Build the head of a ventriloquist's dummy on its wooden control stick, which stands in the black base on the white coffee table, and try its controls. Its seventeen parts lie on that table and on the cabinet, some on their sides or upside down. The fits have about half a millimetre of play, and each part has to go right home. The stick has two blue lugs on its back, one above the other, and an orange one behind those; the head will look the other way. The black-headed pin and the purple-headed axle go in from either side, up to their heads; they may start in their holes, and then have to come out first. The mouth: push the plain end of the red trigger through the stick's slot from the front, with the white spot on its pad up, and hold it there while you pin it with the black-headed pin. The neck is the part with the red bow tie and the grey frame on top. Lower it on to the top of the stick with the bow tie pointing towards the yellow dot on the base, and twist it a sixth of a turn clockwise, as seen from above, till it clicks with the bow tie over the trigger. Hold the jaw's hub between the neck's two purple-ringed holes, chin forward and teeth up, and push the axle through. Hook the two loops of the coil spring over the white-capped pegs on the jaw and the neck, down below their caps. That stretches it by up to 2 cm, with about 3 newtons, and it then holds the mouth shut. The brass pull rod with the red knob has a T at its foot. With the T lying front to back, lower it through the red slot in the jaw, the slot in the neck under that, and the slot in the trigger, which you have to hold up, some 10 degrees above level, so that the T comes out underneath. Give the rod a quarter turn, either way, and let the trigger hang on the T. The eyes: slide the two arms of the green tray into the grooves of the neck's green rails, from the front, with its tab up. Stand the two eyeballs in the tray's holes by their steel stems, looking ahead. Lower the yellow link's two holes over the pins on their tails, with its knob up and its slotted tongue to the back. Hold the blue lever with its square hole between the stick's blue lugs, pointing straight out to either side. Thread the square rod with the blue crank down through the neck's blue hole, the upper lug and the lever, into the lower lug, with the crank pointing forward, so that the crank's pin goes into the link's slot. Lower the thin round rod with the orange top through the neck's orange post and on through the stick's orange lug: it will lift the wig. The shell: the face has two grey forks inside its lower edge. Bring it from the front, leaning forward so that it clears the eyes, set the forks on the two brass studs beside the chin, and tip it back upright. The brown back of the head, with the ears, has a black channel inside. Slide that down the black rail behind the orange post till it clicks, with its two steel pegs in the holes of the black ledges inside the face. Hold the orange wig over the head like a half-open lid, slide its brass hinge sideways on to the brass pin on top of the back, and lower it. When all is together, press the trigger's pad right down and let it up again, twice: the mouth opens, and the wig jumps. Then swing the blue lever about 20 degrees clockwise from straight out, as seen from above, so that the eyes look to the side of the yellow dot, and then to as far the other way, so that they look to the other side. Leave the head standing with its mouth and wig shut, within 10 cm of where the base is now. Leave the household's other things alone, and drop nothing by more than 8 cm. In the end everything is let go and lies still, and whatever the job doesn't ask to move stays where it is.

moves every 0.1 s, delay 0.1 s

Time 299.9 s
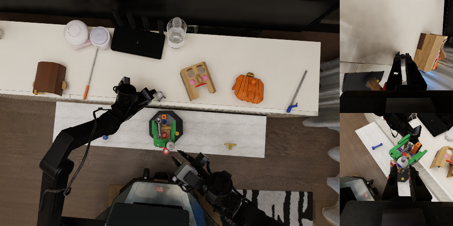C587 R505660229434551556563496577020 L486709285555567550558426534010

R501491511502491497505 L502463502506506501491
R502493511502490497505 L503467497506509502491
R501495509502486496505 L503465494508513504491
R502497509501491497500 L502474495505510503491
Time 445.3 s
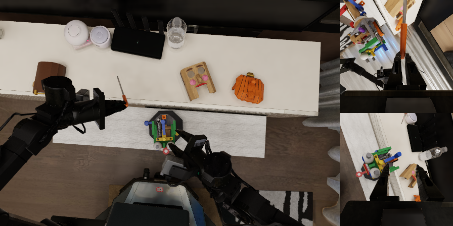C587 R504650243441555559537454581044 L471652267582554520513448585009

L517466495487496488492
L516467493486497489492
L516466492486498490492
L517466492486499490492
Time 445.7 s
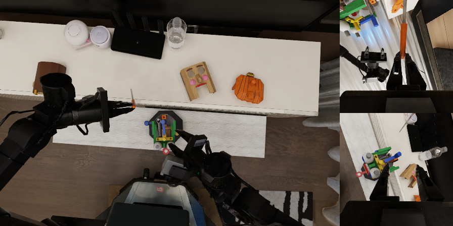C587 R504650243441555559537454581044 L478640264589543514501467594009

L518466491486499490492
L518470491487499491492
L516475492489500493492
L513481493491500494492
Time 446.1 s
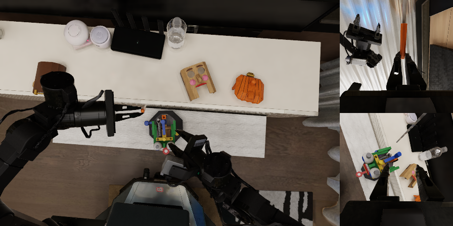C587 R504650243441555559537454581044 L486628261594533507497487599009

L507488496495500497492
L507493498497500498492
L508494499497499499492
L509496498498499499492
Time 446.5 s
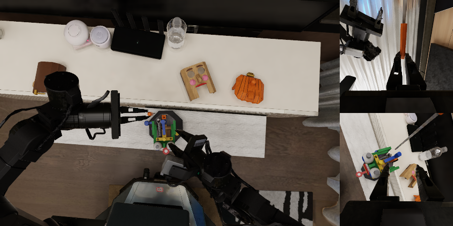C587 R504650243441555559537454581044 L491624258596528502498497600009

L507496499499500499492
L505496500499499499492
L504497500
L504497500499499500492
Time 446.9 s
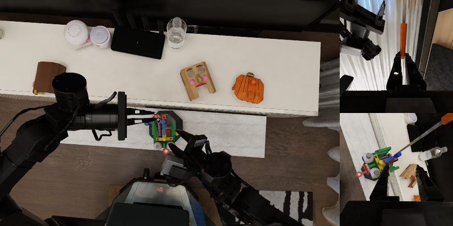C587 R504650243441555559537454581044 L494623257596527502498499600009

L504496500498499499492
L502498501
hold
L497499502
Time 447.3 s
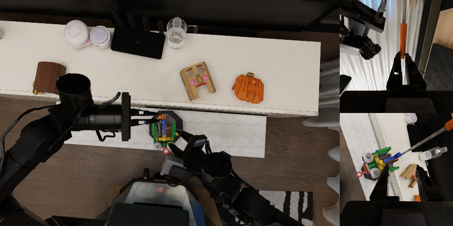C587 R504650243441555559537454581044 L496623257597526501499501600009

L497499502
L497498502
L498499501
hold
hold
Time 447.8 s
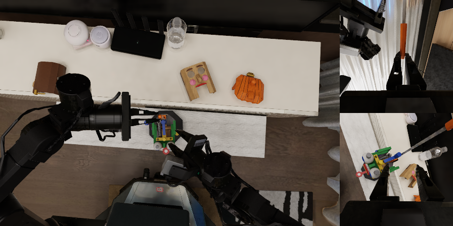C587 R504650243441555559537454581044 L496623257597526502498501600009

hold
R504495505498497502500
R509489510495494504500
R515489516491494505500
R516491517488493506500
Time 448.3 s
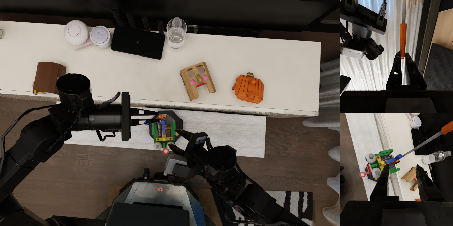C587 R505647244432555548531462587044 L496623257596526502498501600009

R515501516485493506500
R513510516484494505500
R511519515483496505500
R510524515483497505500
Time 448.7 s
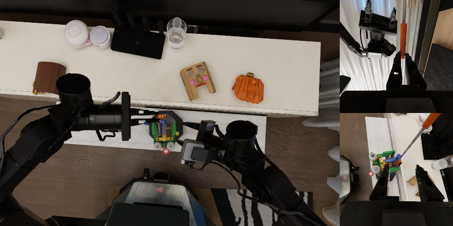C587 R508646247422555531524481595044 L496623257596526502498501600009

R510529515482498505500
R510532515481498506500
R511535516481499506500
R512538516481500506500
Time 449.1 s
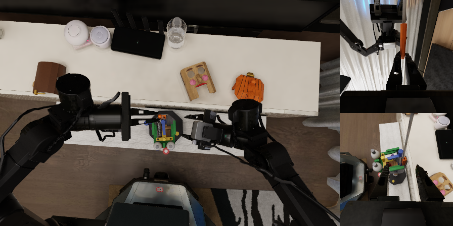C587 R511653250415550514519505598044 L496623257597526502498501600009

R508529511487501503500
R508527510490502502500
R507523508490501504500
R508521508490501504500
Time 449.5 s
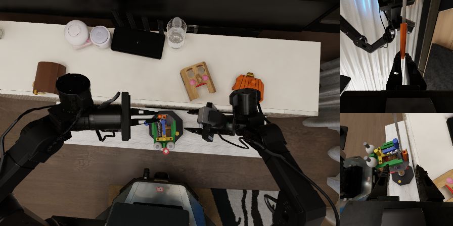C587 R514662254411545506518523596044 L496623257597526502498501600009

R507522507491502503500
R506518505493502502500
R505514504495501502500
R504512504496501501500
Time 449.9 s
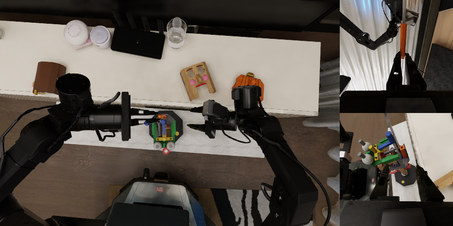C587 R516667256409542503518532593044 L496623257597526502498501600009

R504512504496501501500
R504511503495501502500
R504511503495501502500
R503509502497501501500
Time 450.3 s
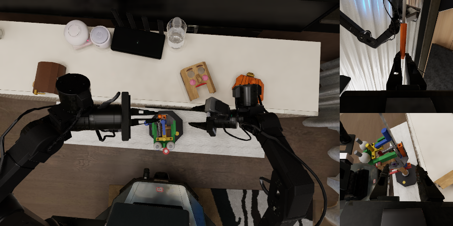C587 R517670257408539502518537591044 L496623257597526502498501600009

R502507501
R501504500
R501503500
R501503500
R501503500
R500502500
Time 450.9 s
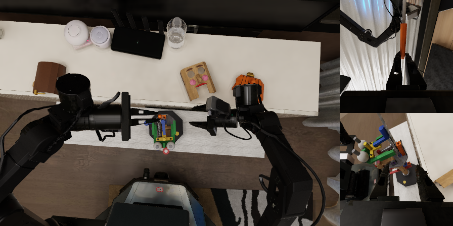C587 R518671257408539502518538591044 L496623257597526502498501600009

hold
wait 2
L499499501502500501492
L499498501504501501492
L500498500503501501492
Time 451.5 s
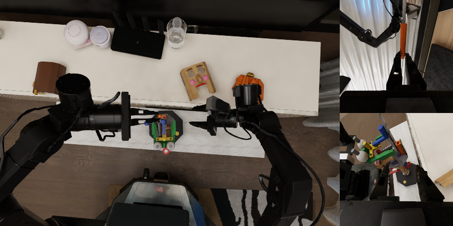C587 R518671257408539502518539590044 L496623257596527502498499600009

hold
hold
hold
hold
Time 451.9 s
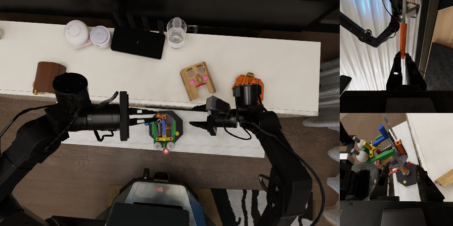C587 R518671257408539502518539590044 L495622258596527503498498600009

L502503499
L503506498
L502505499
L501504499
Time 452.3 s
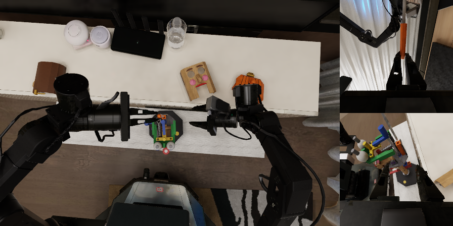C587 R518671257408539502518539590044 L496623257596527502498498600009

hold
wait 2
L500502501
L499504501501499499492
L498506501
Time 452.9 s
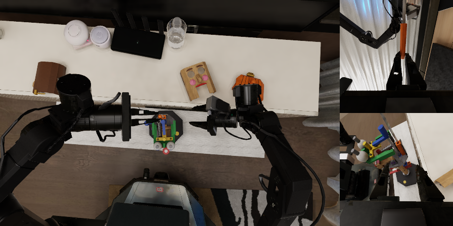C587 R518671257408539502518539590044 L496623257596527503498498600009

L498507500
L498507501
L499507501
L499507501
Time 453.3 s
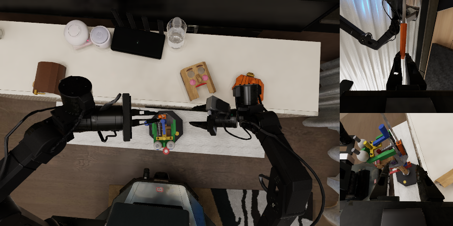C587 R518671257408539502518539590044 L496626257596527504497497600009

L499508501
L498507501
L498507501
L498506501
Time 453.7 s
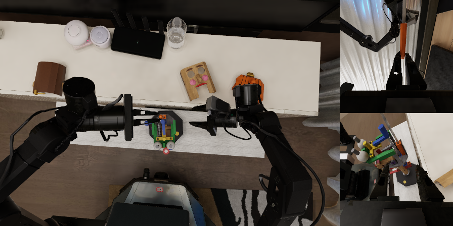C587 R518671257408539502518539590044 L496629257596527503497498600009

L498507501
L499507501
L499508501
L499508501
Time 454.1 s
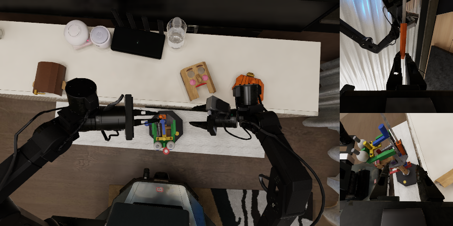C587 R518671257408539502518539590044 L496632257596527504497497600009

L498508501
L498508501
L499505501
L499505501
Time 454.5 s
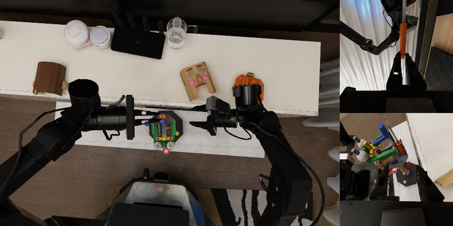C587 R518671257408539502518539590044 L496635257596527503497498600009

L499506501
L499509501
L499509501499501500492
L499507501
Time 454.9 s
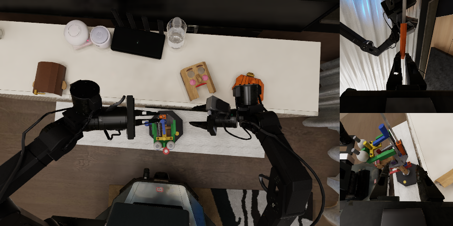C587 R518671257408539502518539590044 L496636257596526503498497600009

L499507502
L500509501
L499511501
L499510501
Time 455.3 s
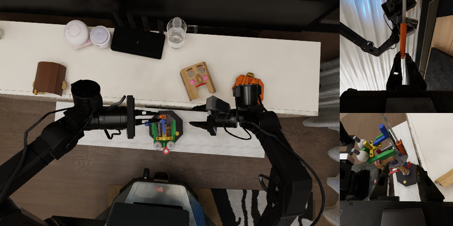C587 R518671257408539502518539590044 L496638258596526503498497600009

L499510501
L499510501
L499510501
L499510501
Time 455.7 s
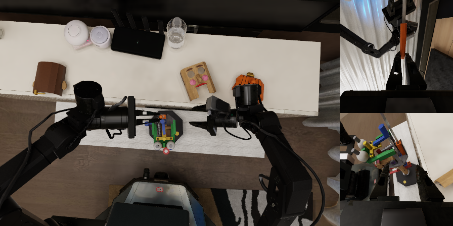C587 R518671257408539502518539590044 L496641258596526503498497600009

L499510501
L499510501
L499510501
L499510501
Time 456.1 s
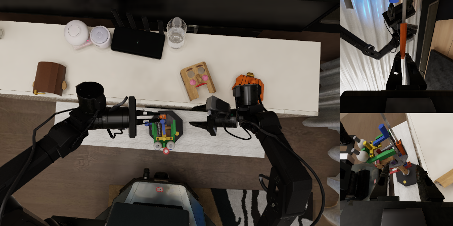C587 R518671257408539502518539590044 L496644258596526503498497600009

L499510501
L499510501
L499510501
L499510501
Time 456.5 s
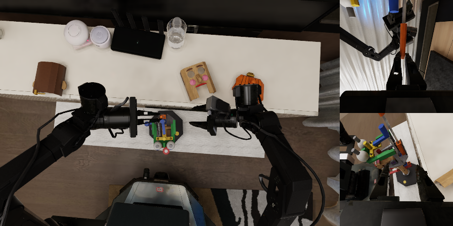C587 R518671257408539502518539590044 L496647258596526503498497600009

L499510501
L499510501
L499510501
L499510501
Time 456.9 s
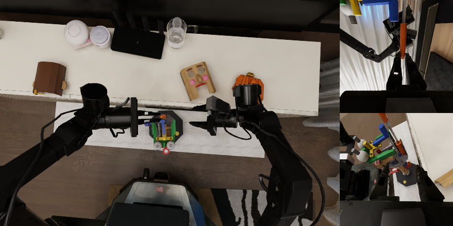C587 R518671257408539502518539590044 L496650258596526503498497600009

L499510501
L499510501
L499510501
L499510501
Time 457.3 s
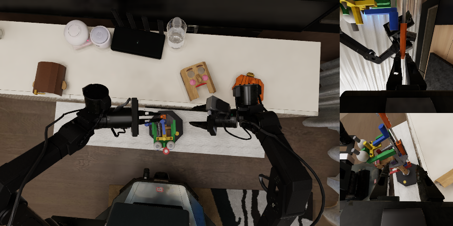C587 R518671257408539502518539590044 L496653258596526503498497600009

L499507501
L499504501
hold
hold
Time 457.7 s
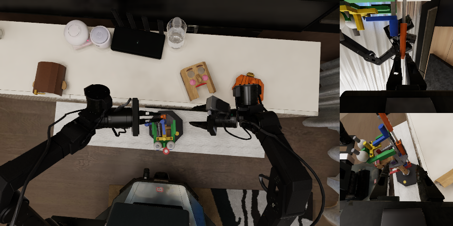C587 R518671257408539502518539590044 L496655258596526503498498600009

hold
L498501501500499500492
L497501501499498500492
L497503501
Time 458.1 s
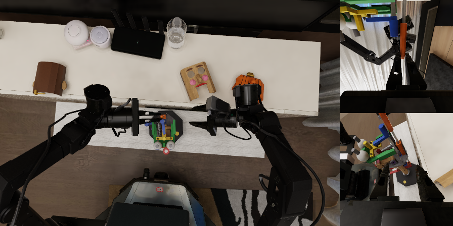C587 R518671257408539502518539590044 L495655258597526503498497600009

L498506501
L499507500
L499506501
L499507500
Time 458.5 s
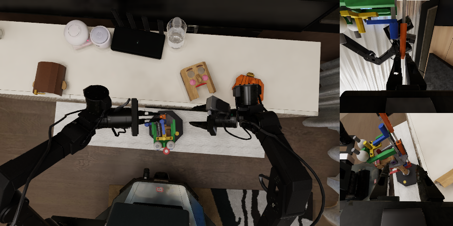C587 R518671257408539502518539590044 L495656258597525503497498600009

L499508500
L499511500
L499514500
L499514500
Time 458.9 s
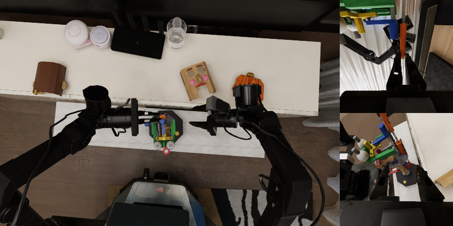C587 R518671257408539502518539590044 L495656258597523503497497600009

L500500500500500500492
L500500500500500500492
hold
hold
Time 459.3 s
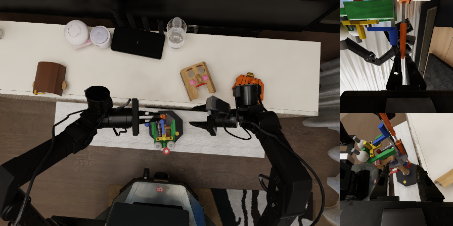C587 R518671257408539502518539590044 L495658258597524503497498600009

L501498500
L503497500499501500492
L503499500
L503500500
L501502500499500501492
L500503500
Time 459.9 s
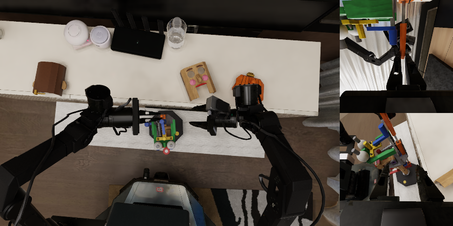C587 R518671257408539502518539590044 L495658258597525503498499600009

L500503500
L500504500
L500506500
L500507500
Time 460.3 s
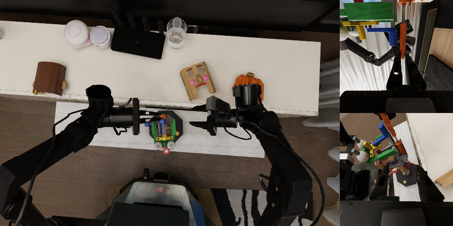C587 R518671257408539502518539590044 L495659258597525502498499600009

L500505500
L500502500
hold
hold
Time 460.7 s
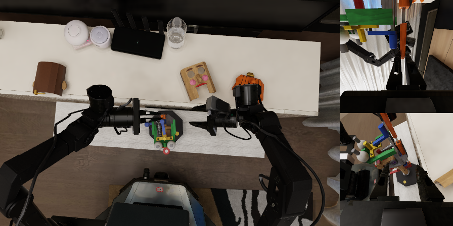C587 R518671257408539502518539590044 L496660259597525502498499600009

R504503504501503496500 L500501500500500500514
R507506509503506493500 L500501500500500500508
R509509514504510490496 L493498500500500500505
R511509517506513488500 L486495499
R513509519507515489493 L476493499
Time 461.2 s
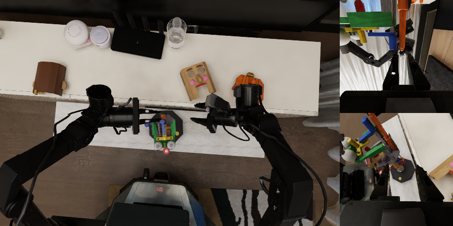C587 R521676262415551515535533588042 L493661259597526503497499600016

R514508519507515490495 L470488499
R517509519507516491493 L479492500
R518510519507517492495 L492496500
R519511517507518493494 L500498498
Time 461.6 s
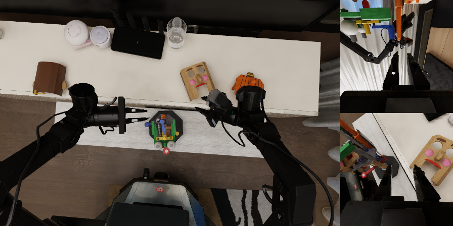C587 R526681270426558535555521581035 L485657260597526504496498600016

R520511515506518494500 L501500497
R521514512506518495492 L501500497
R522517510507518496494 L501500498
R523521505507518497492 L501499498
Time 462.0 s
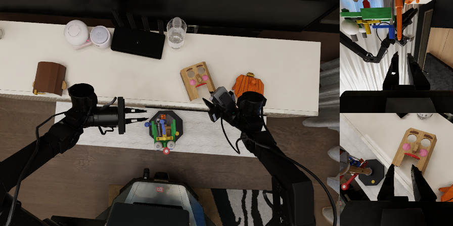C587 R534686276443559557575509565027 L485657259596526504496498600016

R524524502507518498494
R523527497506517499500
R521529495505514499500
R517527494503511499500
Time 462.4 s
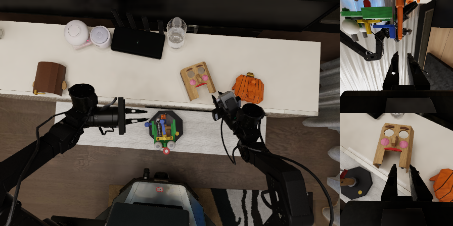C587 R543694278462552577590501544020 L485657259597526504497498600016

R510518496501506499500
R505516496500503499500
R504515498500503500500
R504515498
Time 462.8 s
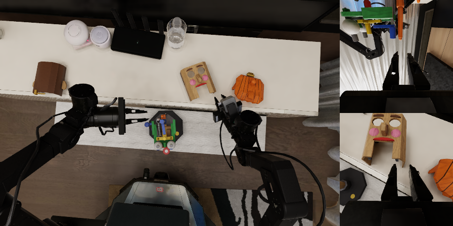C587 R546699277467551580592500538020 L485657259597526503497498600016

R504515497500502500500
R504512498
R503512498
R503511499500502499500
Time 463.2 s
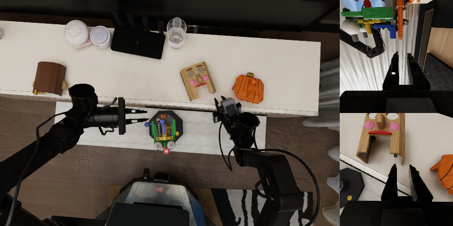C587 R547703276468550581593500537020 L485657259597526503497498600016

R503510499
R502509498
R502506499
R502503499
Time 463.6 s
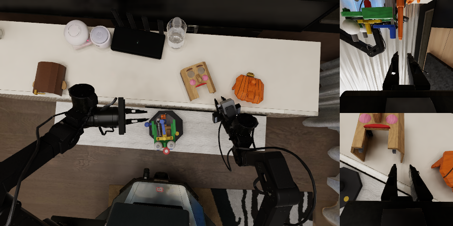C587 R547706276470550581594499535020 L485657259597526503497498600016

hold
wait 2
R497504508
R494507513
R493508514500501501500
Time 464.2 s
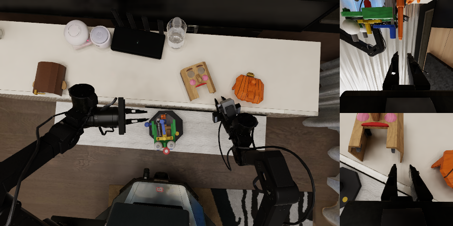C587 R548707277470549582594499535020 L485657259597526503497498600016

R494509511
R494508510
R495507509
R496504505
